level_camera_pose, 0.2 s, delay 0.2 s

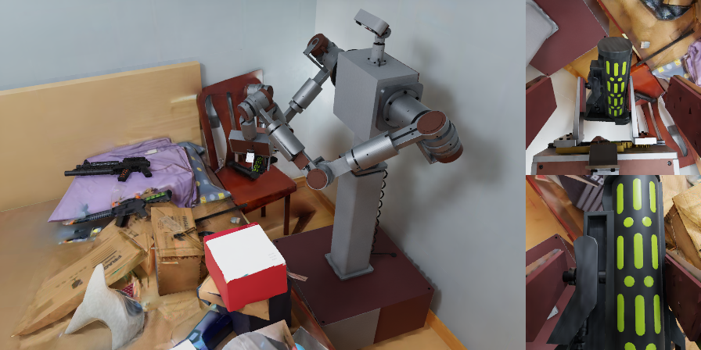R -9 1052 1597, -10 86 -50, -98 1 21, 55. L -31 981 1532, 9 91 40, -97 0 22, 70. Camera 1552, 0 56 83, 100 0 0
R498763649490586450402501521055 L492745633509591540403500522070

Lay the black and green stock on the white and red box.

R498764650490586450402501521015 L494758638509591540402500522069
